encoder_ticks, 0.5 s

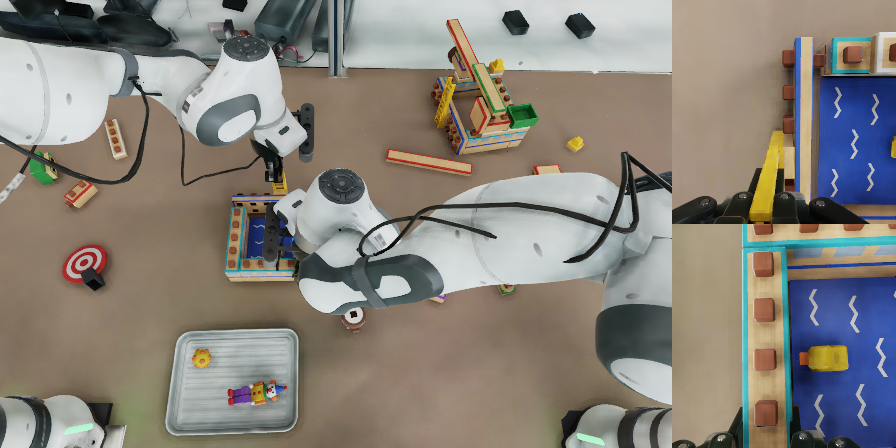R joints 57 37 3 -106 15 156 -44, 339 83 49, 1 26 -96, 100 2 2, 32. L joints -16 34 -24 -101 17 132 41, 533 135 114, -1 -1 -100, -100 -3 1, 10. Camera 11 -1 904, 45 0 -89, 2 -100 1
2693,2475,2082,841,2213,3825,1544,32,1869,2435,1772,894,2243,3545,2519,10

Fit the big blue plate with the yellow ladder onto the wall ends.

2691,2484,2080,843,2214,3827,1545,0,1869,2425,1772,874,2244,3560,2514,0
